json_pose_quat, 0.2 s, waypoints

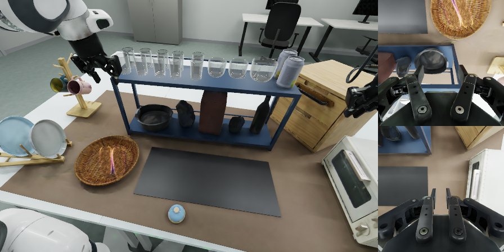R 438 -373 404, 26 2 -97, 5 -100 0, 22. L 437 401 410, 25 0 -97, -5 100 -2, 65. Camera -36 26 700, 72 13 -68, 19 -98 2
{"right": {"position": [0.438, -0.373, 0.404], "rotation": [0.005, -0.991, -0.025, -0.130], "gripper": 0.022}, "left": {"position": [0.437, 0.401, 0.410], "rotation": [0.126, -0.027, 0.992, -0.005], "gripper": 0.065}}

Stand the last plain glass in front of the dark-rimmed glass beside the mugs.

{"right": {"rotation": [0.005, -0.991, -0.024, -0.130]}, "left": {"position": [0.433, 0.406, 0.405], "rotation": [0.130, -0.021, 0.991, 0.003], "gripper": 0.064}}
